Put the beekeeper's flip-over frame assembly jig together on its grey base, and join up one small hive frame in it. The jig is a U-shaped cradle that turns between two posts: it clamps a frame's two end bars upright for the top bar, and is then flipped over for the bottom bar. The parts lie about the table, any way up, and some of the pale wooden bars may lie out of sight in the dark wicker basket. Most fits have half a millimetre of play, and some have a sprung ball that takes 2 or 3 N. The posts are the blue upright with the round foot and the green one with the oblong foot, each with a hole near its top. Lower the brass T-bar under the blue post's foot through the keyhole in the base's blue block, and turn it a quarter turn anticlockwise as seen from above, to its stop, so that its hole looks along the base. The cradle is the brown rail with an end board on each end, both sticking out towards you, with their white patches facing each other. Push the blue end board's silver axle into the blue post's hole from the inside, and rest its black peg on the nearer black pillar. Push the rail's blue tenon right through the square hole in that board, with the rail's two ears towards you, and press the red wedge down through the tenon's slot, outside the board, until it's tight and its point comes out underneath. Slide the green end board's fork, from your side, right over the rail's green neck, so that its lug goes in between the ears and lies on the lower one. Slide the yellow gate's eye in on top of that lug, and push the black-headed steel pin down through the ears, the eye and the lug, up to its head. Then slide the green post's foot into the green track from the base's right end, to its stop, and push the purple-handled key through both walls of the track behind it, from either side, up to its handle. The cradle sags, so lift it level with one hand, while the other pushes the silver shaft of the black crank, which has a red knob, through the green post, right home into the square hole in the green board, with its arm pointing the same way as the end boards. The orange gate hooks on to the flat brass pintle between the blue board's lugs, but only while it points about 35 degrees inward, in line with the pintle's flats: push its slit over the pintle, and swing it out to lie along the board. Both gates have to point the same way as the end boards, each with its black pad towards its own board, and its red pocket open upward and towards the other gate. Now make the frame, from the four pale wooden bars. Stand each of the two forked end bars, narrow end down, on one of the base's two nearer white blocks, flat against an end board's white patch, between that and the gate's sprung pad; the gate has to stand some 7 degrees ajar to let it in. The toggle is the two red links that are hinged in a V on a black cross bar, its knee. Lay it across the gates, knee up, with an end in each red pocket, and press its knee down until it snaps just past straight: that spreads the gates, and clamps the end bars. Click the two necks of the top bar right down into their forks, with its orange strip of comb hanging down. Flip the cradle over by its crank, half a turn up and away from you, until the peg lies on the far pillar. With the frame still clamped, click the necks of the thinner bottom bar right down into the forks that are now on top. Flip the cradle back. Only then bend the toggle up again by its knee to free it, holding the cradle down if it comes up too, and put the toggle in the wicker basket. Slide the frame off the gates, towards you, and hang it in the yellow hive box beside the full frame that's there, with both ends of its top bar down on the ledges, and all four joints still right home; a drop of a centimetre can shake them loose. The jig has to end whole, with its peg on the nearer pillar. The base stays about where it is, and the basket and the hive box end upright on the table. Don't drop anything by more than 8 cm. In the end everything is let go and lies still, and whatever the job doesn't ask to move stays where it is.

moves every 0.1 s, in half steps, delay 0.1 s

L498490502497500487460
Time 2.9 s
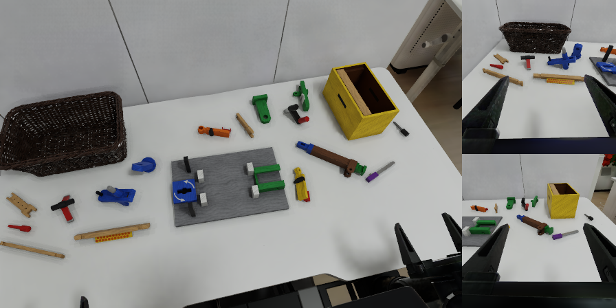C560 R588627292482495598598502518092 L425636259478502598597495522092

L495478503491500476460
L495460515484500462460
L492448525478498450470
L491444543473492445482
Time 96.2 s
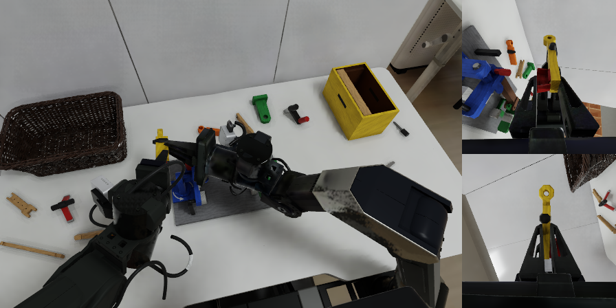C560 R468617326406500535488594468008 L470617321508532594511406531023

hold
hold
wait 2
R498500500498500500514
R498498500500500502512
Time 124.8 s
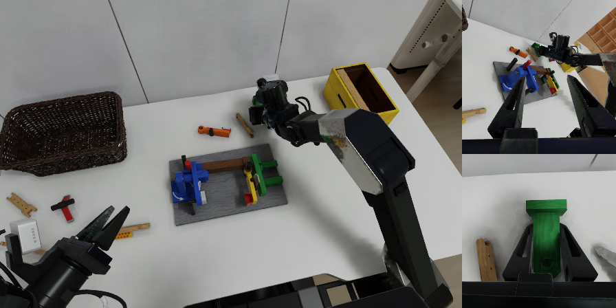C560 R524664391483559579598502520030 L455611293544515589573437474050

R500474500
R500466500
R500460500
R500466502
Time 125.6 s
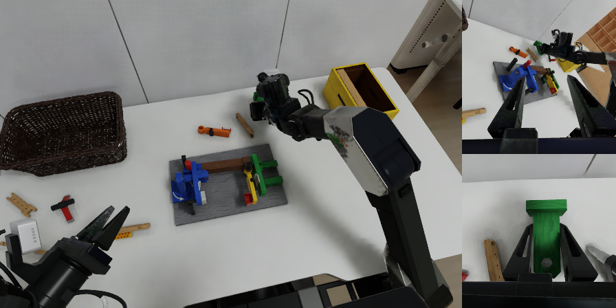C560 R525659390483560578598502520030 L455611293544515589573437474050

R498494500
R498496500
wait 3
R514490483487504512490
R528480465472508523490
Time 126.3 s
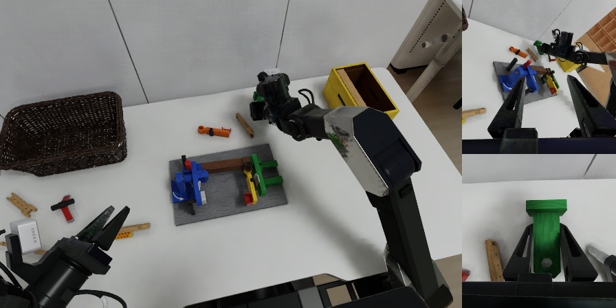C560 R525659390482561577598504520030 L455611293544515589573437474050

R547458445462516533490
R556444430457522538490
R557436418455526537490
R556438412455526537490
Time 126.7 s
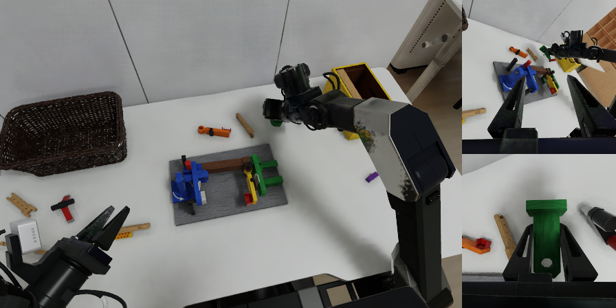C560 R532654377474577558595530503030 L455611293544515589573437474050

R546452412455528537490
R544464413453532535490
R534482419450532530490
R526494428450532530490
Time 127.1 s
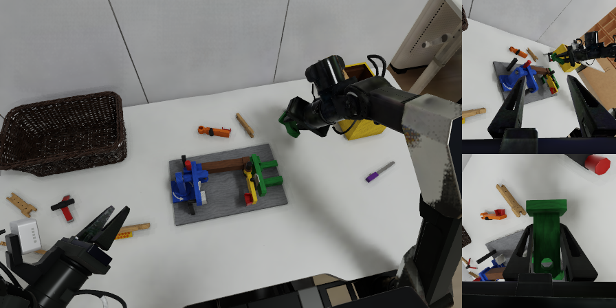C560 R540647359462586536582549470030 L455611293544515589573437474050

R518508438449534528490
R514520444447534525490
R508528455446534523490
R507536461446536523490
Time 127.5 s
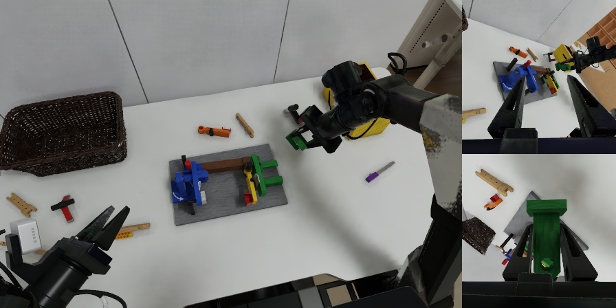C560 R542648346450586514560546434030 L455611293544515589573437474050

R503540466444536520490
R503546468442534520490
R500538473447532517490
R501536476448530513490
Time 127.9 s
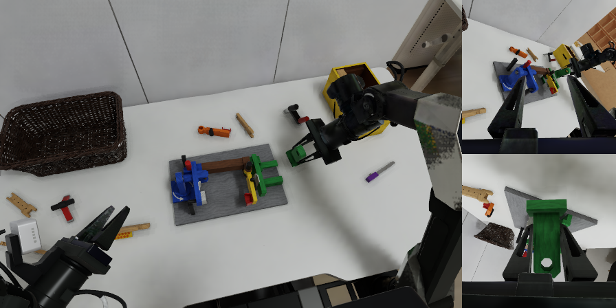C560 R541653339438578497534523409030 L455611293544515589573437474050

R494526480459524511490
R490522481465518509490
R481514485481510504490
R475508490494502501490
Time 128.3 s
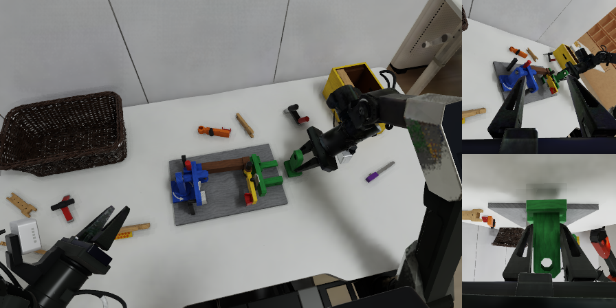C560 R540657336431571488518501402030 L455611293544515589573437474050

R481504492
R491504494
R497504495
R498504498
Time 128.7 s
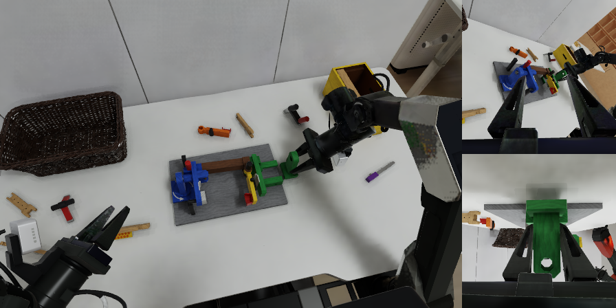C560 R537657335430571487518499402030 L455611293544515589573437474050

R498504498
R498504498
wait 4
R498502500
R496504499498500498490
R492502498
R488500497
R490500500
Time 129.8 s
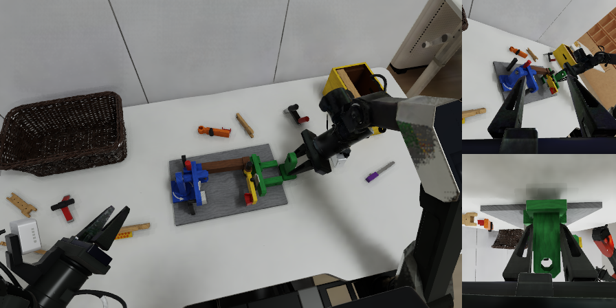C560 R536658334431571486517497402030 L455611293544515589573437474050

R492500500
R494500501
R492500500
R490500500
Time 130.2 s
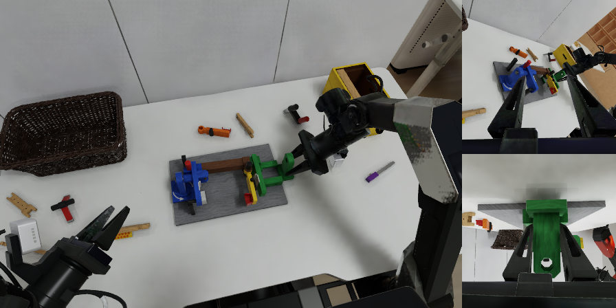C560 R535658334431571486517498402030 L455611293544515589573437474050

R484500497
R484500497
R486500497
R486502497
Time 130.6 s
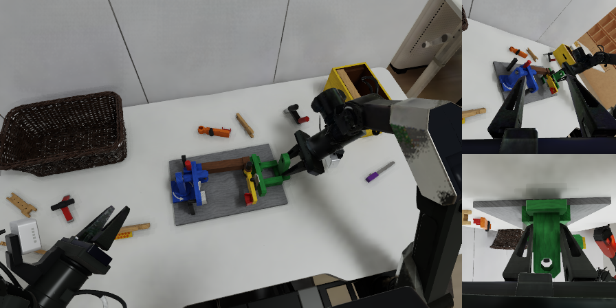C560 R532658334431571486517498402030 L455611292544515589573437474050

R486502497
R486502497
R486500497
R488500497
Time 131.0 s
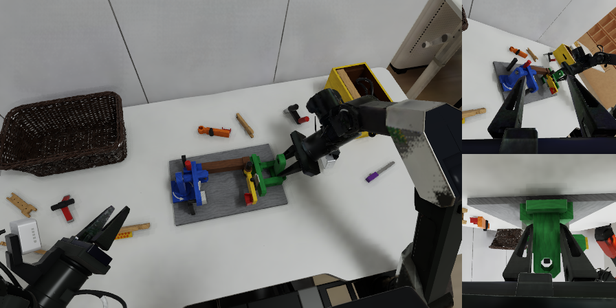C560 R529658333431571486517498402030 L455611292544515589573437474050

R488500497
R486500497
R486502497
R486502499
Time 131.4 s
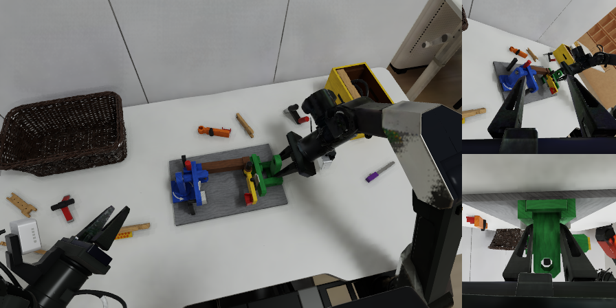C560 R527658333431571486517498402030 L455611292544515589573437474050

R486502499
R486502499
R486502497
R484502497
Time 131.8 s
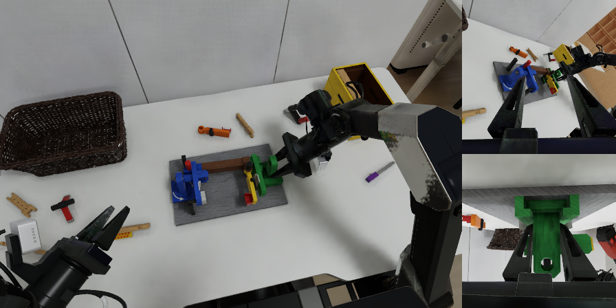C560 R524658332431571486517498402030 L455611292544515589573437474050

R486502497
R486502497
R486502497
R486502497
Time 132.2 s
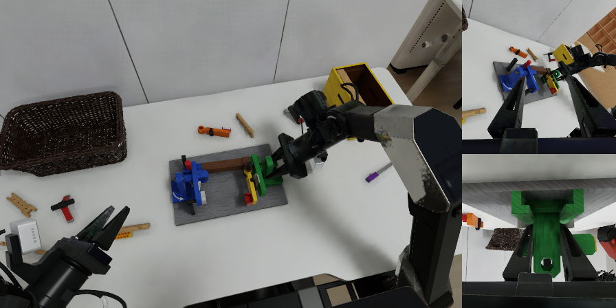C560 R522658332431571487517498402030 L455611292544515589573437474050

R488502497
R490502498
R492502500
R490504498
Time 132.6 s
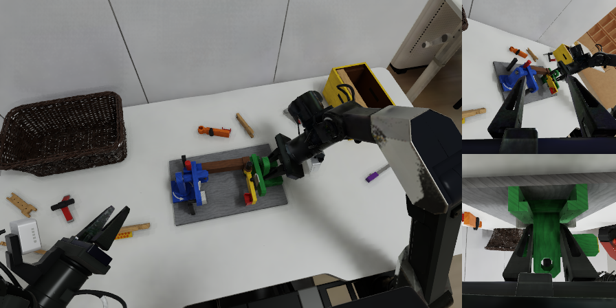C560 R520658331431571487517498401030 L455611292544515589573437474050

R492504498
R492504498
R492502498
R492504498
R492504498
R492504498
R492504498
R492504498
R496502499500500500514
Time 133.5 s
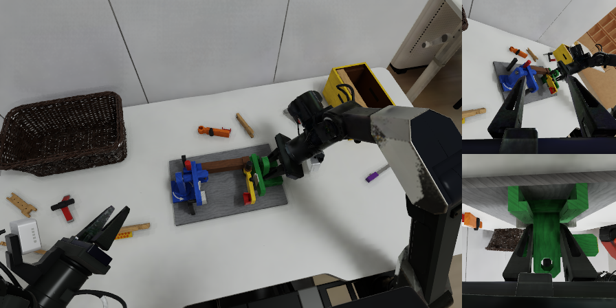C560 R520658331431571487517498401030 L455611292544515589573437474050

R500502500500500500512
R514488503500500500507
R527472508
R547468510505502489500
